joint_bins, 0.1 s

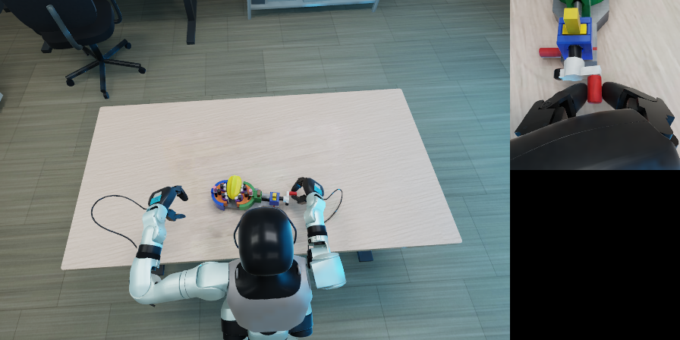R joints -29 -7 -7 14 -51 22 19, 340 -125 53, 9 64 -76, 99 -16 -1, 14, tips -10 72 124, -9 93 122, -47 42 55. L joints 3 77 16 -12 -8 16 -22, 261 272 174, -3 -49 -87, 100 -7 0, 48, tips 13 51 127, 14 108 132, 46 40 54. Camera -112 27 1105, 47 -1 -88, -5 -100 -2

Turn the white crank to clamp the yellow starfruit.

129 128 128 124 127 130 131 0 128 128 128 128 128 128 128 128 128 128 128 128 128 128 128 128 144 128 128 128 128 128 128 128 128 128
